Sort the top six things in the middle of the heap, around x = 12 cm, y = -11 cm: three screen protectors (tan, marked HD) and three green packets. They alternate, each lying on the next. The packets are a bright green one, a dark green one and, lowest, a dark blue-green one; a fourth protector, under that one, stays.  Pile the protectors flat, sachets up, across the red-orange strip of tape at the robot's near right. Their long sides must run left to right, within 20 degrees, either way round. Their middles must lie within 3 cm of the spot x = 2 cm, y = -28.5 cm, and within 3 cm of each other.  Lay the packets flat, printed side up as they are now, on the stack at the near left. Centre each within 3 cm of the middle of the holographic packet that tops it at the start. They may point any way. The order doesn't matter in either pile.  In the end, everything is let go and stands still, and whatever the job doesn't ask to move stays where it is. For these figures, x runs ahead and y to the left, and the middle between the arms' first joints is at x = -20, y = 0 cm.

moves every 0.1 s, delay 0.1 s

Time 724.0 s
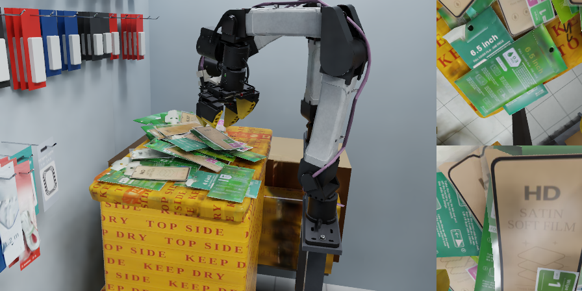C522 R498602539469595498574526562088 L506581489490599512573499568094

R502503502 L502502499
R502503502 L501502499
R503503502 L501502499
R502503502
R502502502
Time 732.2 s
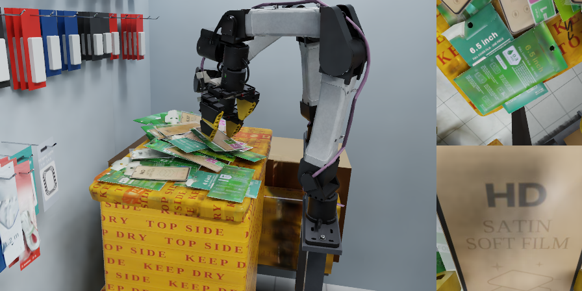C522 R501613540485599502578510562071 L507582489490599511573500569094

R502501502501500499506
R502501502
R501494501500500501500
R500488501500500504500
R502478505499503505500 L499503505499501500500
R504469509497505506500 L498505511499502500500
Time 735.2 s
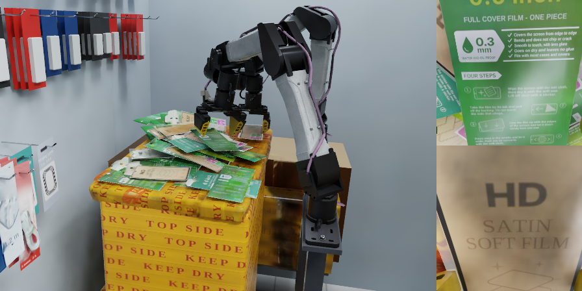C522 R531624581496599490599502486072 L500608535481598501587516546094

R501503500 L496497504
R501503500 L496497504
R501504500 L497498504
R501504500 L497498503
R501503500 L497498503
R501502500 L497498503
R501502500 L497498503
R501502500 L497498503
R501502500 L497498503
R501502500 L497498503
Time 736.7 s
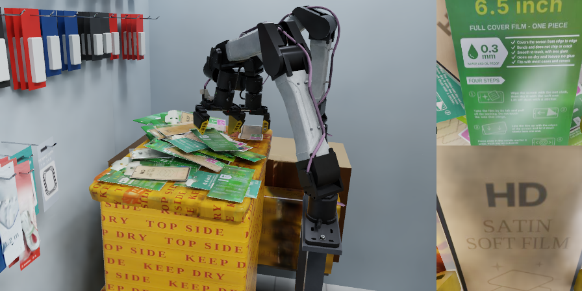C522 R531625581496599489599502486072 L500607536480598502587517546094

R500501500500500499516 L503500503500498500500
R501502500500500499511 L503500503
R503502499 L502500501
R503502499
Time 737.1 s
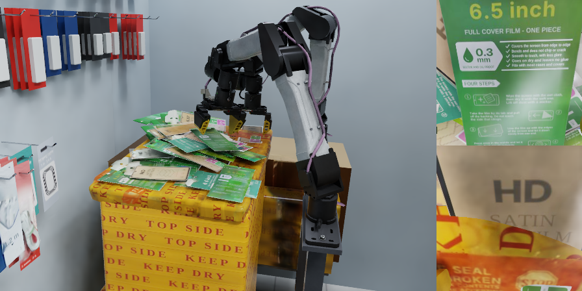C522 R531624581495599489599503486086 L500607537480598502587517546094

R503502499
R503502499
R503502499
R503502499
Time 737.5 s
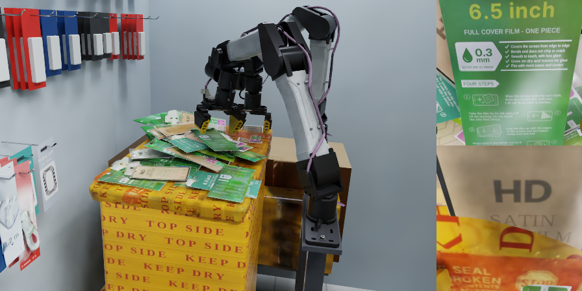C522 R531624581495599489599503486086 L500607537480598502587517547094

R503502499
R503502499
R503502499
R503502499 L501503498
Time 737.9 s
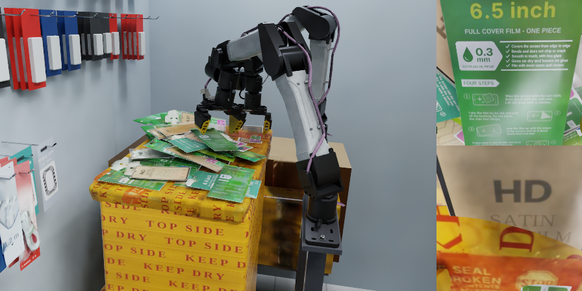C522 R531624581495599489599503486086 L500607537480598502586517548094

R503502499 L501506498498500499500
R503502499 L501506499
R503502499 L501509498498500498500
R503502499 L501511498497500498500
R503502499 L501509499
R503502499 L501509499
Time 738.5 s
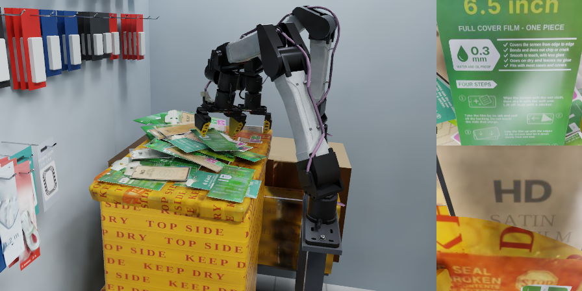C522 R531624581495599489599503486086 L501609537481598500586517548094

R503502499 L500509499498500498500
R503502499 L501508499
R503502499 L501510499498500498500
R503502499 L501510499498501498500
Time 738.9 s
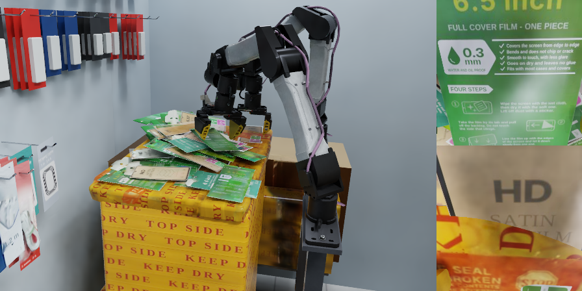C522 R531624581495599489599503486086 L501612536482598498586517547094

R503502499 L501508499
R503502499 L500509499498500499500
R503502499 L501509499498500499500
R503502499 L501510499498500498500
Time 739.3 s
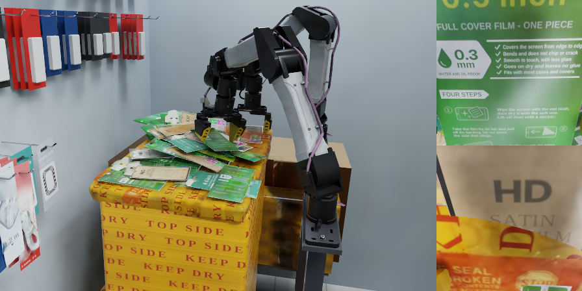C522 R531624581495599489599503486086 L501614536483598496587517547094

R503502499 L501510499
R503502499 L501511499498501498500
R503502499 L501513498497501498500
R503502499 L501515498497501498500
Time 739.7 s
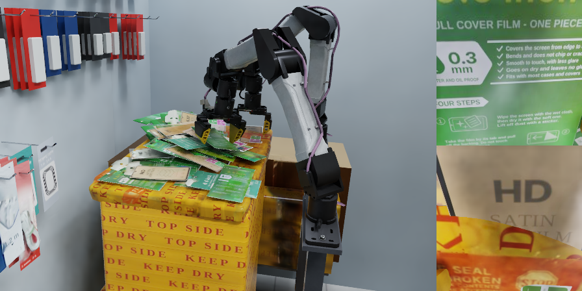C522 R531624581495599489599503486086 L501615536483598495587517547094

R503502499 L500500500500500500500
R503502499
R503502499
R503502499
R503502499 L500501500500500500495
R503502499 L500501500500500500495
R503502499 L500501500500500500494
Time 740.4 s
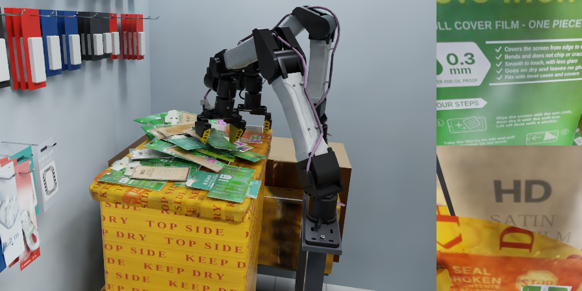C522 R531624581495599489599503486086 L501615536483598495587517547092

R503502499 L499501500500500500494
R503502499 L499501499500500500495
R503502499 L499501499500500500495
R501496501501500501500 L499501500500500500507
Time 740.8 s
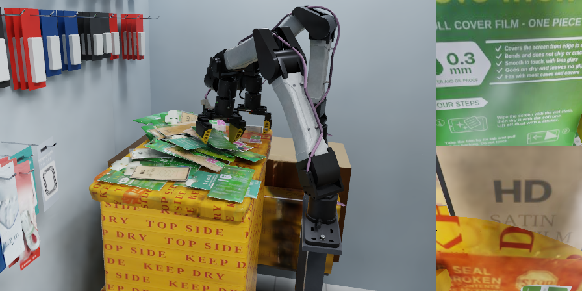C522 R531624581495599489599503486086 L501615536483598495587517547090

R499490502503500504500 L500501500
R496478500505496507500 L499494500501500501500
R493467498507493511500 L499488501503500502500
R490460487507482511500 L500477496505497502500
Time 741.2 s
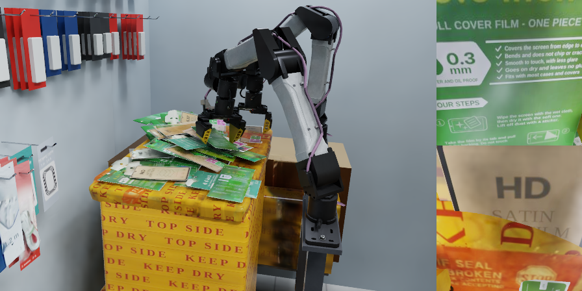C522 R530621581490599492599509487087 L501615536483598495587517547090

R490459476507473509500 L501467491507495502500
R483467464507466506500 L506461475508489500500
R477474459507463505500 L510460462509484498500
R473480457507462505500 L514473445509477495500
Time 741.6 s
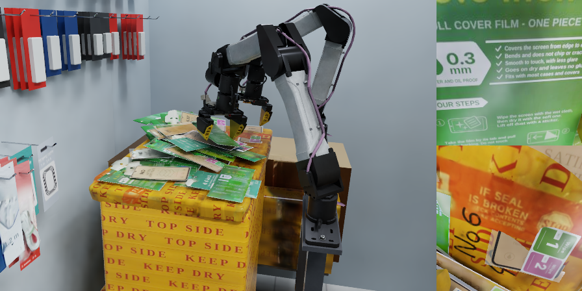C522 R526612572484599493598517514087 L502609533482598498584516552090

R471483458508462505500 L517486436509473492500
R469485459508462506500 L520499432509472490500
R467485459509462506500 L521503435510471490500
R467487461508464507500 L519504441511472492500
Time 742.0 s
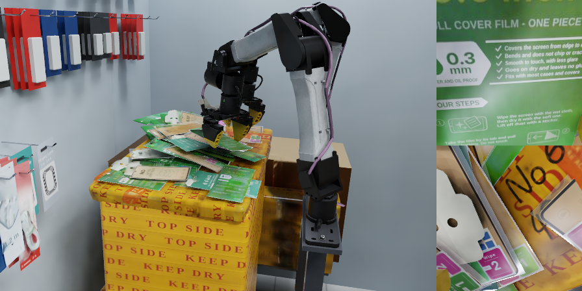C522 R517609557484598491582518554087 L507606510491600497568508573090

R467489463508465508500 L519503444511473493500
R471495469507469507500 L516507455511477494500
R472498472506472507500 L513512463509481495500
R474500478505477508500 L509519479508488496500
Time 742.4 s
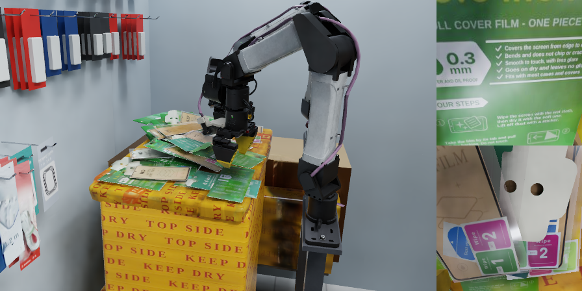C522 R510609543486599490555516582087 L512610487499600502542499591090

R476499481504481508500 L506524489507493498500
R479497487503486508500 L503523499506497500500
R480494490503490508500 L500521504506498501500
R483492494502494507500 L498514506506499502500
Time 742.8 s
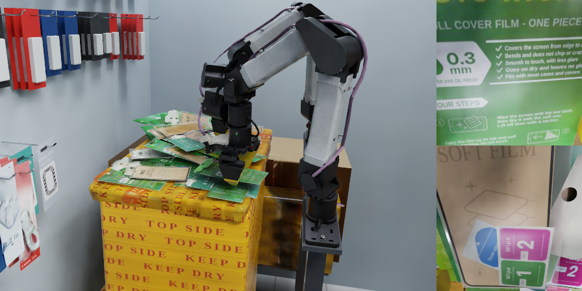C522 R507612539486598490541515590087 L515617483501600504537496593090

R485491495502496506500 L498512505505499501500
R487491497501498506500 L500508503503500500500
R488491497501498506500 L501505502
R489491497501499505500 L502503501
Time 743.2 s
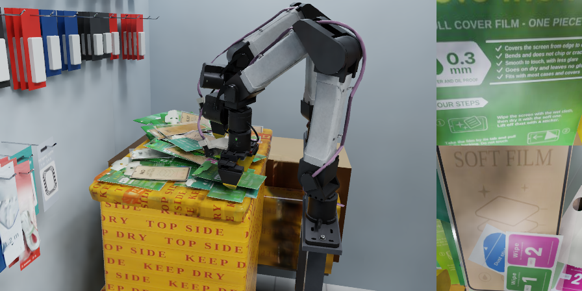C522 R506612538485598490538515591087 L514620484499600506537495593090

R489492497501499505500 L503502500
R490492497501499505500 L503502500
R490492497501499505500 L503502500
R490492497501499505500 L503502500
R490492497501499505500 L503502500
R490492497501499505500 L503502500
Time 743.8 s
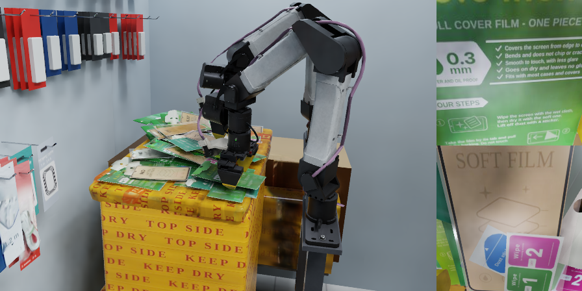C522 R505612538484598491538515591087 L513620485499600506537494593090

R490492498500500504500 L503502499
R492493499500500504500 L503502499
R495495500 L503502499
R498498500 L503501499
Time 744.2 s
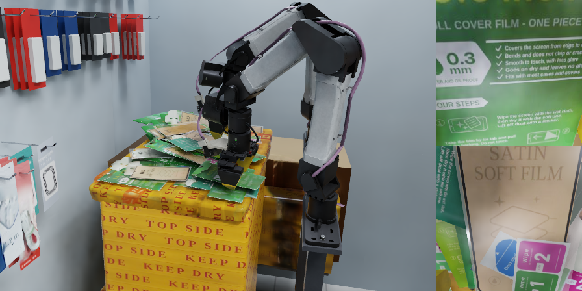C522 R503610537481598491537516592087 L513620485499600507537494593090

R499498500 L503501499
R499498500 L503501499
R499498500 L503501499
R499498500 L503501499
L503501499
R500498500 L502501499
R500498500
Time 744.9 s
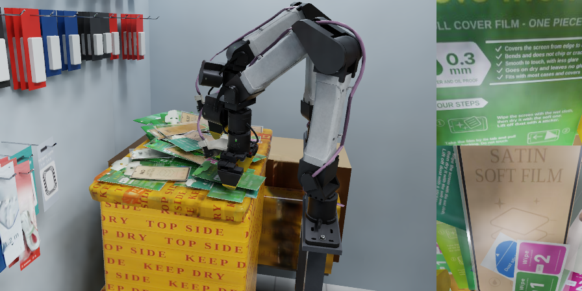C522 R503610538481598491537516592087 L513620485499600507536493593090

hold
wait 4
R500501499500501499500 L501500499500500500514
R500504499500502498500 L501500499500500500505
R500505499500502498500
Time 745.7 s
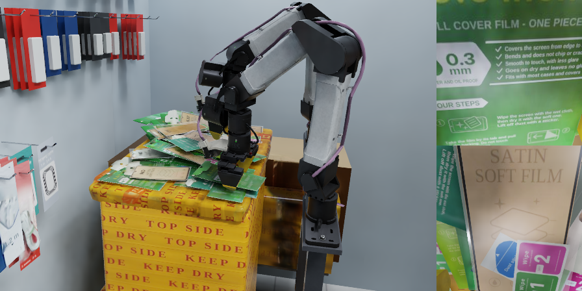C522 R503610537481598491537516592087 L514621485500600508536493593092

R501508499500502496500 L499498501
R501511499501503495500 L498497501
R501511498501503495500 L498497501
R502513499501503495500 L498497501
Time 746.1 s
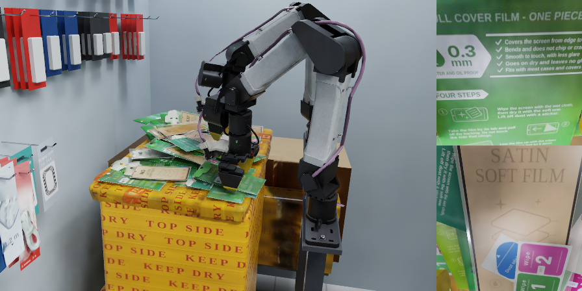C522 R503611537482598492537515592087 L514621484500600507536493593093

R503513500501503495500 L498497501
R502512501501502495500 L498497501
R503513501501502494500 L498497501
R503514501501502494500 L498497501
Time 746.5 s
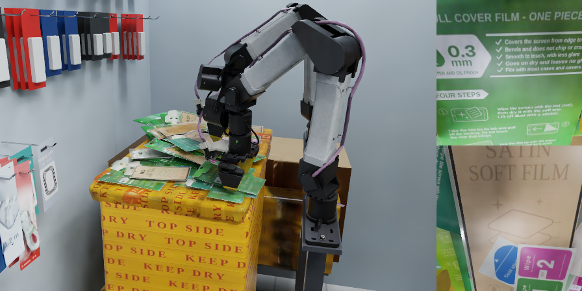C522 R503613537484598492538513591087 L514621484500600507536493593093

R503513501501502494500 L498497501
R503513501501502494500 L498497502
R503513501501502494500 L498498502
R504513501501502494500 L498498502
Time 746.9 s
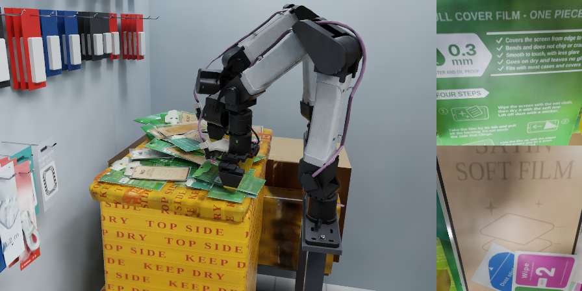C522 R504615537487599493539512592087 L514621484500600507536493593093

R504514501501502494500 L498499502
R504514501500502494500 L498499502
R504514501500502494500 L498499502
R505514501501502494500 L498498502
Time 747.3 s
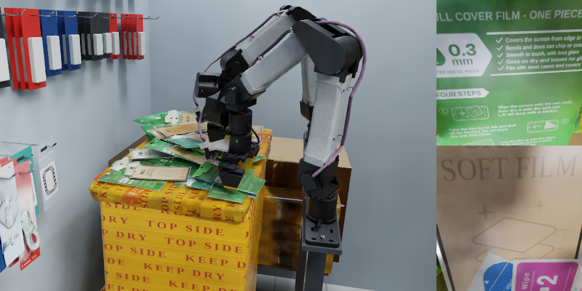C522 R504617537490599493539510592087 L514621484500600508536493593093

R500500500500500500500 L500500500
hold
hold
hold
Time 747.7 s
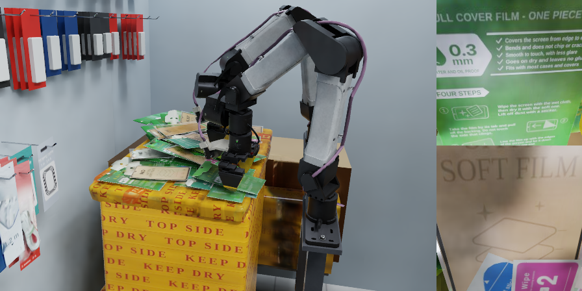C522 R504618537490599494539510592087 L514621484500600508536493593093

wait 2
R500501500500500500495
R500501500500500500495 L501501499
R500501500500500500492 L501501499
R500501499499500500492
